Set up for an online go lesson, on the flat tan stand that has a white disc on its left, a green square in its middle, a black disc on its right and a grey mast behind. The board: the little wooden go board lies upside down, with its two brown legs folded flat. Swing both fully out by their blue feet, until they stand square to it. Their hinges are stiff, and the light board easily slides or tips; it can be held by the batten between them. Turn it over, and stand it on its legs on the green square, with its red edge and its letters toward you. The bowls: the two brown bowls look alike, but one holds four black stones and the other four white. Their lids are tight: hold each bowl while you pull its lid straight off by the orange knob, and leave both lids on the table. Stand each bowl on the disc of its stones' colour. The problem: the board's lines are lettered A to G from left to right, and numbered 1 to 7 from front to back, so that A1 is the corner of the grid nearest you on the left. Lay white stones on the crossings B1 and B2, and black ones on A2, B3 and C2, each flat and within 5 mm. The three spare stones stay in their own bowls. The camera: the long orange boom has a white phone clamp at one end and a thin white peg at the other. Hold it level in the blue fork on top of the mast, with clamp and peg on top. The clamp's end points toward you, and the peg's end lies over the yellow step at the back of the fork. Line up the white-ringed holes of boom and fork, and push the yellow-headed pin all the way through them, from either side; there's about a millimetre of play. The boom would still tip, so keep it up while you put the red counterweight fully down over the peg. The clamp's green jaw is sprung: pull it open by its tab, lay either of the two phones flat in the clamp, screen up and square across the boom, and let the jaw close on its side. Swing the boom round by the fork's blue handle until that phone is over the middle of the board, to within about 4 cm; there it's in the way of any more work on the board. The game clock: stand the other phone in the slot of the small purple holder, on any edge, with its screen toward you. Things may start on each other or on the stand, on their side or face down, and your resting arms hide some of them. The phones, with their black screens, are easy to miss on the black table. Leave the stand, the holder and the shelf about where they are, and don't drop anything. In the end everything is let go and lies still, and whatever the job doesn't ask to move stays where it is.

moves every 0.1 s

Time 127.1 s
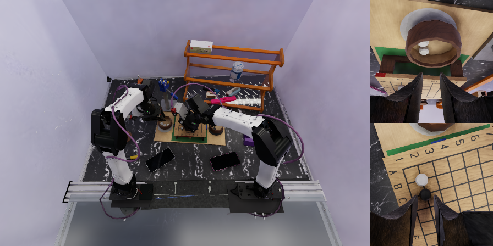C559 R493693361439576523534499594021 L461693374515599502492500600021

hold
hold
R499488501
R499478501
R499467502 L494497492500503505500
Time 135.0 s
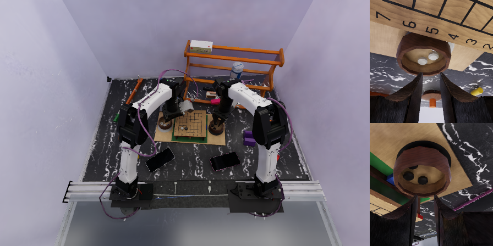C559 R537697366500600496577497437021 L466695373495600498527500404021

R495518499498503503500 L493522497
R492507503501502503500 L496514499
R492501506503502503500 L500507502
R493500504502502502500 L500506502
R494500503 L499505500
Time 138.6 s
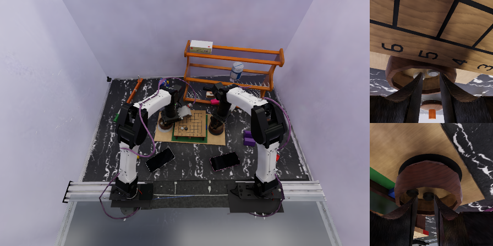C559 R534704367496600498576501435021 L463704372494600499527501404021

R503506493 L500505500
R503506493 L500505500
R503506493 L500504500
R503506493 L500504500
R503506493 L500504500
R503506493 L500504500
R503506493 L500504500
R503506493 L500504500
R503506493 L500504500
R503506494 L500504500
R503506493 L500505500
R503506493 L500507500
R503506493 L500507500
R503506493 L500507500
R503506493 L500507500
R503506493 L500507500
R503506494 L500507500
R503506493 L500507500
R503506493 L500507500
R503506493 L500507500
R503506493 L500507500
R503506493 L500507500
R503506493 L500506500
R503506494 L500506500
R503506493 L500506500
R503506493 L500508500
R503506494 L501510500
R503506494 L501509500
R503506494 L501509500
R503506494 L501509500
R503506493 L501509500
R503506493 L501509500
R503506493 L501509500
R503506493 L501509500
R503506493 L501509500
R503506493 L501509500
R503506494 L501509500
R503506493 L501509500
R503506493 L501509500
R503506494 L501509500
R503506493 L500511500
R503506493 L500512500
R503506493 L500512500
R503506493 L501512500
R503506494 L500512500
R503506494 L500512500
R503506493 L500512500
R503506493 L501512500
R503506493 L501512500
R503506493 L500512500
R503506494 L500512500
R503506494 L501512500
R503506494 L501512500
R503506494 L500512500
R504506494 L501512500
R505499494 L500512500
R507492495 L500512500
R508487495 L501512500
R508482497 L501512500
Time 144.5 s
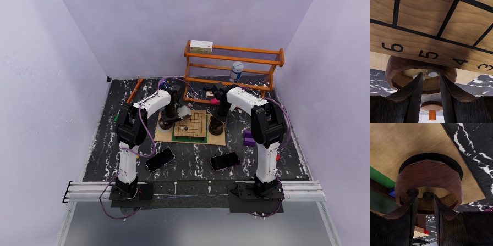C559 R534704367496600498575502434021 L463704372495600499527500404021

R507486497 L500512500
R505490500500500499500 L500512500
R503495502 L501512500
R503497503 L501512500
R502500502 L500512500
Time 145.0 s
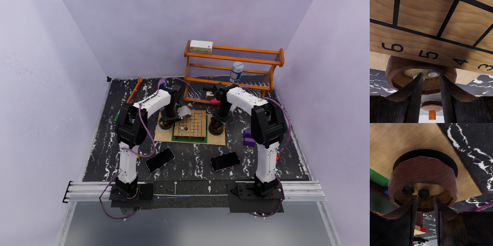C559 R534703365497600495575499434021 L463704372495600499527500404021

R502502501 L501512500
R502503500 L501512500
R502503501 L501512500
R502503499 L501512500
R502502499 L501512500
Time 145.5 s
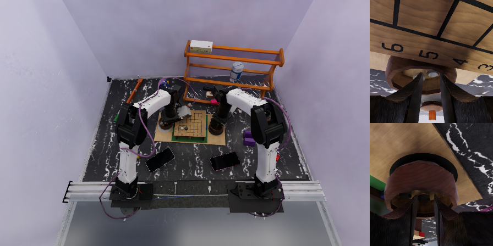C559 R535706364496600495575499434021 L463704372495600499527500404021

L500512500
R502499501 L501512500
R502499500 L500512500
R502498501 L501512500
R502498501 L501512500
R502499501 L501512500
R502499500 L500512500
R502499501 L500512500
R502499501 L501512500
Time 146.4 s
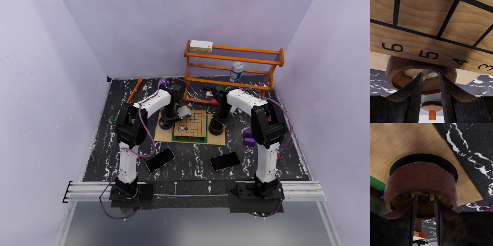C559 R535706364496600496575500434021 L463704372495600499527500404021

R502499501 L501512500
R502499501 L500512500
L501512500
R502499501 L501512500
L500512500500500501486
L501512500500500501486
L500512501500500501490
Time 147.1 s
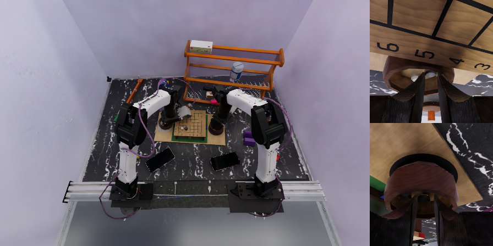C559 R535706364496600496575500434021 L464704371496600498527499404016

L500511502500500502493
L500511502500500502493
L500511502500500502493
L500511502
L500511502
L500511502
L500511502
L502500503
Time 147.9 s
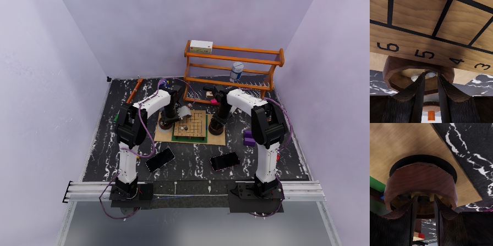C559 R535706364497600496575500434021 L464704371496600498527499404016

L504489503
L506477504
L509464504
L509452502
L507444496500499501490
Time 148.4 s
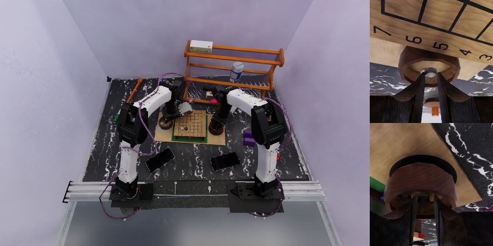C559 R535706364497600496575500434021 L466699375497600500527501404016

R499499500500500500486 L502448489501496501490
R499499500500500500486 L500452484503494499490
R498499500500499501491 L497461480504490498490
R498499501500499501493 L496461481508488496490
R498499501500499501493 L486460470511479493490
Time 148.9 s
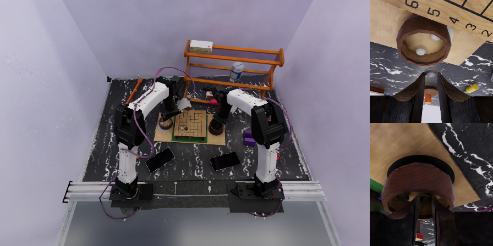C559 R536706364498600496575499434016 L464690371497600500534501406016

R497499501500500501493 L478463462514470490490
R499488503 L470464465519460486490
R501478506 L465462477524452483490
R502466509 L464465491527447481490
R504459508 L464470498528445480490
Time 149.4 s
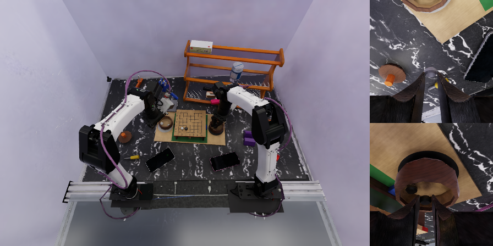C559 R535700367498600499575501434016 L448682357505598519574509433016

R505457502498498500490 L467475504527447481490
R506458498497497499490 L468478509528448481490
R489468497501490497490 L476484524526455484490
R473478497506484495490 L481491535524460486490
R451488495510476494490 L489495536518471491490
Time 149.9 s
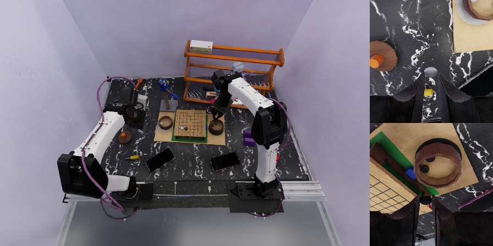C559 R534687371499600505578504438016 L437681357505590542598504480016

R432493493513469493490 L492499530513478494490
R423494495515467492490 L495495522510486497490
R423497498516466492490 L497492516508491498490
R432500500515471492490 L498489512507494500490
R442501501513474493490 L499487510506495500490
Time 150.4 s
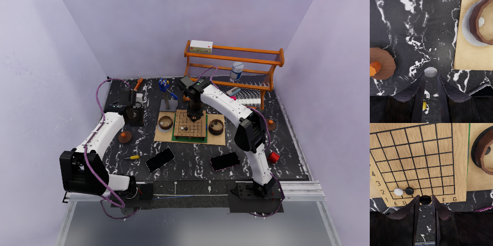C559 R502683367500596527598506480016 L435683362502587549600500496016

R456502503510481495490 L499488509506496501490
R466502503508485496490 L499488508505496501490
R478504501505490497490 L499489508505497501490
R483504500503492497490 L500489506504498500490
R489505500501495498490 L500490506504499500490
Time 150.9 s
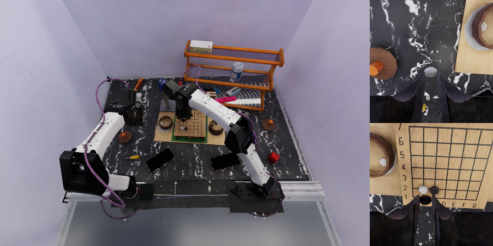C559 R490681368497593537600505496016 L434683363500587550600501500016

R492506501500497499490 L501490505504499500490
R496508499499498498490 L501491504503500500490
R497508499 L501493503
R497508499 L501495501
R497508499 L501498500
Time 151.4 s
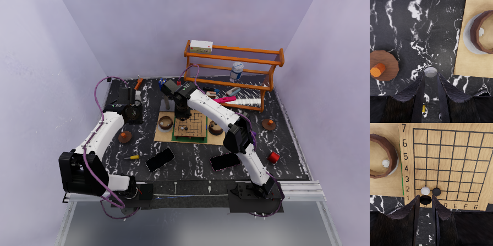C559 R489682368498593537600504497016 L434680365499585553600501501016

R497507498
R498504498 L501501499
R498501498
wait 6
R500506500498500500490
R500513500497500498490
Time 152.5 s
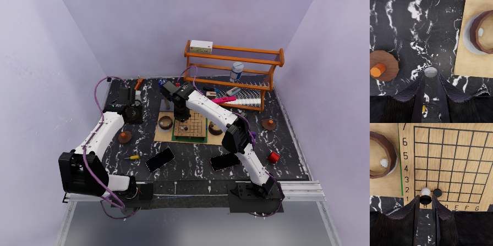C559 R489683368498593537600502498016 L434680365499585553600501501016

R500518500496500498490
R500521500496500497490
R501516499497500498490
R501509499
R501505499
